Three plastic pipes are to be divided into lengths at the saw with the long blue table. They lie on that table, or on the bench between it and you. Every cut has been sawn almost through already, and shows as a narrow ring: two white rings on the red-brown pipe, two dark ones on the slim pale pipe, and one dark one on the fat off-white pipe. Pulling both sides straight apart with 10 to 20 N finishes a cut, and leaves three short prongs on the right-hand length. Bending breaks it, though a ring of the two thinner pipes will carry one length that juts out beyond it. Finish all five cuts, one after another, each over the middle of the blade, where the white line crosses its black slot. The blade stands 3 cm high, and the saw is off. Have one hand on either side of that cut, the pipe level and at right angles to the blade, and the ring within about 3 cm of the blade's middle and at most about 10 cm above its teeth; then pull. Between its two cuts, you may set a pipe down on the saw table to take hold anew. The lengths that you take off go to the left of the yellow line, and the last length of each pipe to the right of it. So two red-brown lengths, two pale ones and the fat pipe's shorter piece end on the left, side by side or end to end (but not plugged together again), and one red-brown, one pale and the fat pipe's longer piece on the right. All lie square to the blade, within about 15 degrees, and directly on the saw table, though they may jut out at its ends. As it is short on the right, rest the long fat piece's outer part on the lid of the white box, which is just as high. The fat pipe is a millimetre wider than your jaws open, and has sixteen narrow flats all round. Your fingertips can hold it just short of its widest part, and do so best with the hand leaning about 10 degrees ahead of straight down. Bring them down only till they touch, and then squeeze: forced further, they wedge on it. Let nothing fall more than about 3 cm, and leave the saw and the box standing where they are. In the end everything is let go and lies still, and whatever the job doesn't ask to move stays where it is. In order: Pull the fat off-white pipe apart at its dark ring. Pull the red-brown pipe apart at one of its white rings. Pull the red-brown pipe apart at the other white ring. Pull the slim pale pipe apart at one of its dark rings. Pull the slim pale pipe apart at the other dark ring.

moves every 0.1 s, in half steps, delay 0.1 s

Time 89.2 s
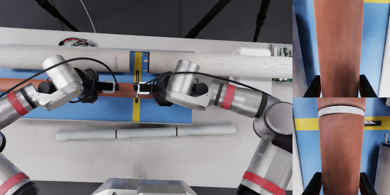C592 R517723253484598492505509599057e582640232 L451723256516598490495491401057e395640223

R503496510502498500490 L500498508e504488508
R501496510 L500498508
R501498510 L500498508
R501498510 L498498508
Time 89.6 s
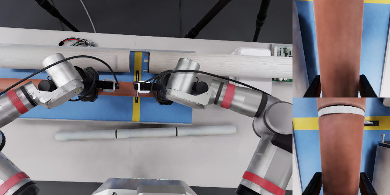C592 R517723254484598492504509600057e581640232 L452723257516598490495491401057e396640224

R500498508 L498498508
R500498508 L500498508
R500498508 L500500508
R501498510 L498498508
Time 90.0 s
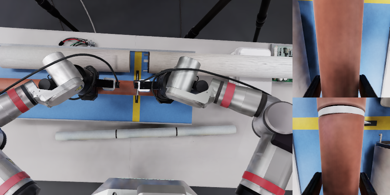C592 R517723255484598492504509600057e581640232 L452723258516598490495491401057e397640224

R501496510 L498498508
R500496508 L500498508
R500498506 L500498506
R500498504 L498498504
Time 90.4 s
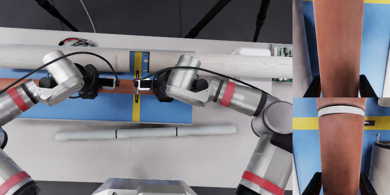C592 R517723256484598492504509600057e581640233 L452723259516598490495491401057e397640225

R500496504
R500496504
R500498504
hold
hold
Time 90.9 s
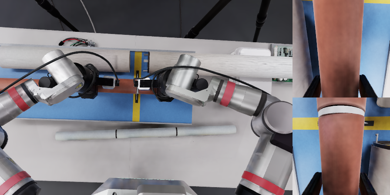C592 R517723257484598492504508600057e581640233 L452723260516598490495491401057e397640225

hold
R506498500 L494500500
R512500499 L488500501
R514500499 L486502501
R516502499 L482504499
R518504499 L478504499
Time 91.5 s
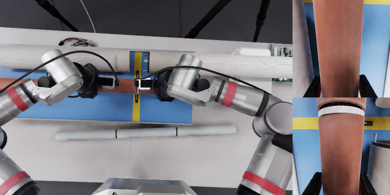C592 R518722257483598493504508600057e582639232 L452722260517598491494491401057e397640224

R518504499 L476504499
R518504499 L478504499
R516504499 L482502499
R508502496 L494500498
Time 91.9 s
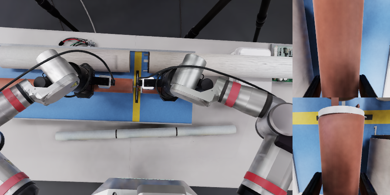C592 R521722257484598493504508600057e583639231 L448723260515598490495491401057e395639223

R506502496 L496500498
R506504496 L496500498
R506504496 L496500500
R506502496 L496500500
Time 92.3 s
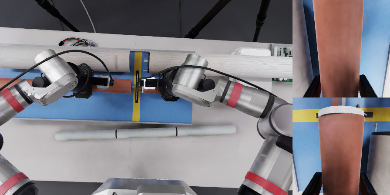C592 R523722257484598493504508600057e584639231 L446723260515598490495491401057e395639223

R504502496 L496500500
R504502496 L494500498
R506502496 L494500498
R506502496 L496500500
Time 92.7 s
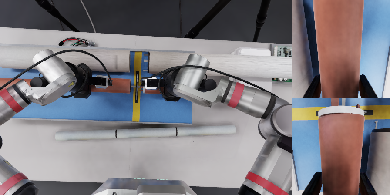C592 R524722257484598493504508600057e585639231 L445723260515598490495491401057e394638223

R506502496 L498500500
R504502496 L496500500
R504504496
R500504496
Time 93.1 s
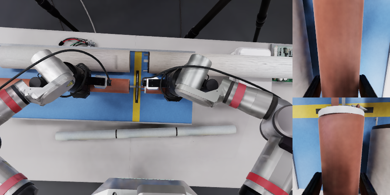C592 R525722257484598493504508600057e586639230 L444723260515598490495491401057e394638222

R500502496 Le500490502
Le500490502
hold
hold
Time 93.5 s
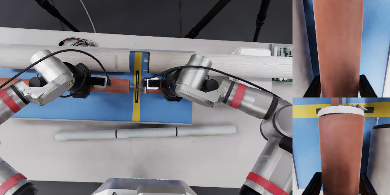C592 R525723257484598493504508600057e586639230 L444723260515598490495491401057e394637222

hold
hold
hold
hold
R506504494 L502504492
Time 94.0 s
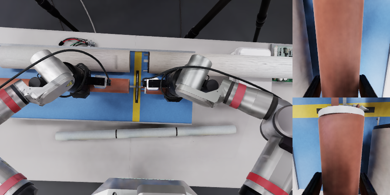C592 R525723257484598493504508600057e586639230 L444723260515598490495491401057e394637222

R509508486 L505508484
R507506490 L501508488
R504508494 L500510492
R504514496 L500514494
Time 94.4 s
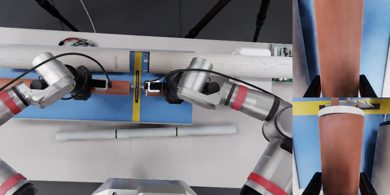C592 R526724254484598492504508600057e588639229 L445724258516598491495491401057e394637222

R506514494 L502516492
R504512496 L504516492
R502512498 L502516494
R502514498 L502516496
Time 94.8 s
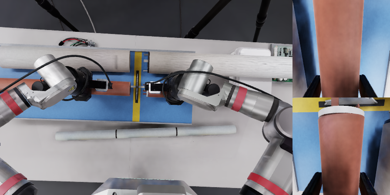C592 R527727253484598492504508600057e588640229 L445727257516598491495491401057e394638222

R500510500 L500512498
R500508500 L500510498
R500510500 L500512498
R500510500 L502512496
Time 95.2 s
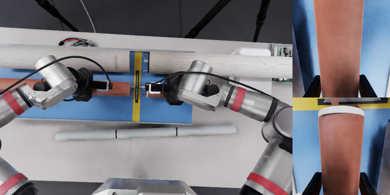C592 R527729253484598492504508600057e588641228 L445729257516598491495491401057e394639222

R500508500 L500512496
R500508502 L500512498
R500508502 L500510498
R500508500 L500508498
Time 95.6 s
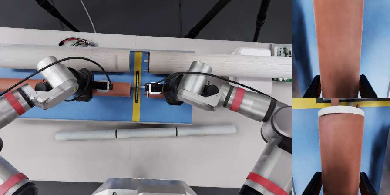C592 R527730253484598492504508600057e588642228 L445730257516598491495491401057e394640222

R500504500 L500506498
R500504502 L500506500
R498504502 L500508500
R498506500 L500508498
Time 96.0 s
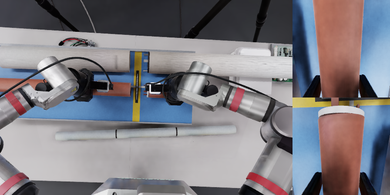C592 R527731253484598492504508600057e588643228 L445731257516598491495491401057e395641222

R500508500 L500508498
R500508502 L500508498
R500506502 L500508498
R500506502 L500508498
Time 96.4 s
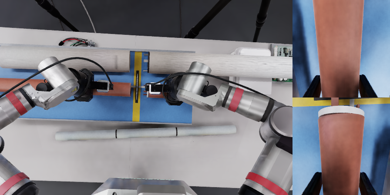C592 R527732253484598492504508600057e587643228 L445732257516598490495491401057e395641222

R500506502 L500508500
R500506500 L500510498
R498504500 L500508498
R498502502500500500522 L500504498500498500522
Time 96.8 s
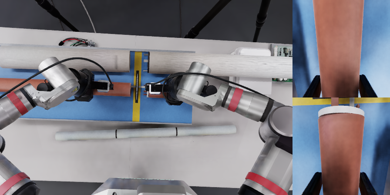C592 R527733253484598492504508600057e587644228 L445733257516598490495491401057e395642222

R500502502500500500522 L500502500500498500522
R500500502500500500518 L500502498500500500518
hold
hold
